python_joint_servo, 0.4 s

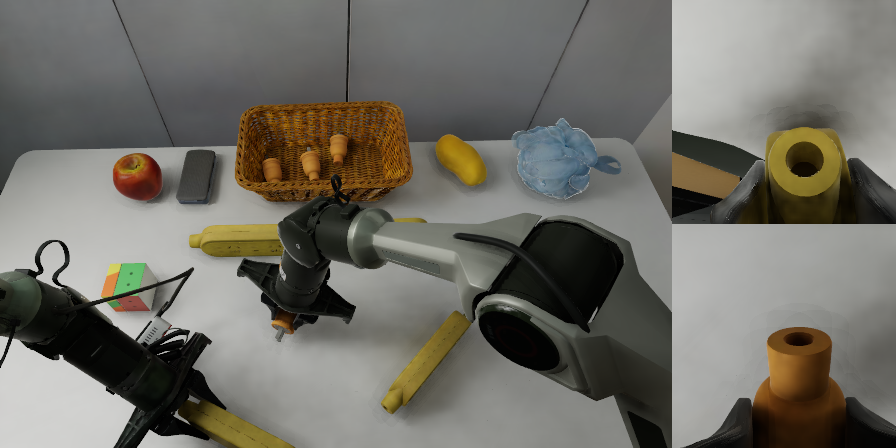R joints 49 133 -92 8 45 65, 283 69 42, -1 20 -98, -35 -92 -19, 29. L joints -4 108 -26 -54 47 -15, 138 173 33, -31 -57 -76, 88 -47 -1, 31. Camera 9 3 687, 55 0 -83, 0 -100 0
right.servo_j([0.853, 2.321, -1.604, 0.138, 0.789, 1.134])
right.gripper.move(0.029)
left.servo_j([-0.077, 1.893, -0.459, -0.950, 0.815, -0.256])
left.gripper.move(0.031)

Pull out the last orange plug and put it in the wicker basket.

right.servo_j([0.849, 2.301, -1.598, 0.131, 0.770, 1.131])
right.gripper.move(0.000)
left.servo_j([-0.077, 1.897, -0.459, -0.949, 0.818, -0.256])
left.gripper.move(0.000)
